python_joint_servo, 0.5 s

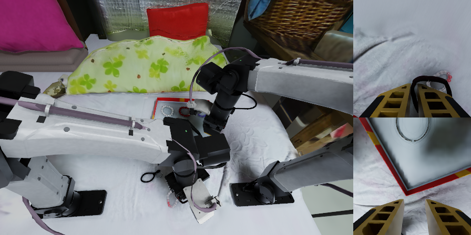R joints 37 83 65 -68 -2 -23, 200 -151 115, 3 7 -100, 86 -50 -1, 26. L joints -83 104 75 -52 15 70, 4 -57 71, -23 -18 -96, -44 89 -5, 6. Camera -86 4 542, 62 -6 -78, -6 -100 4
right.servo_j([0.642, 1.453, 1.128, -1.186, -0.033, -0.393])
right.gripper.move(0.026)
left.servo_j([-1.447, 1.820, 1.311, -0.911, 0.264, 1.224])
left.gripper.move(0.006)

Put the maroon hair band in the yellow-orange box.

left.servo_j([-1.442, 1.811, 1.374, -0.991, 0.268, 1.215])
left.gripper.move(0.000)
